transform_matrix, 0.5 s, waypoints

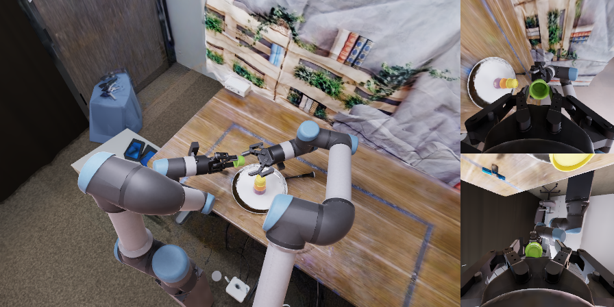R 469 243 230, -78 62 -12, -61 -79 -11, 80. L 427 287 268, 75 -61 -26, 13 -25 96, 46. Camera -93 -58 1262, 46 31 -83, 56 -83 0
right matrix: 0.162 -0.608 -0.777 0.469 0.010 -0.786 0.618 0.243 -0.987 -0.108 -0.122 0.230; gripper: 0.080
left matrix: 0.647 0.128 0.752 0.427 0.755 -0.249 -0.607 0.287 0.110 0.960 -0.258 0.268; gripper: 0.046

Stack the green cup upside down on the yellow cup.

right matrix: -0.131 -0.646 -0.752 0.460 0.250 -0.755 0.606 0.256 -0.959 -0.109 0.261 0.255
left matrix: 0.647 0.128 0.752 0.427 0.755 -0.249 -0.607 0.286 0.110 0.960 -0.258 0.268; gripper: 0.037
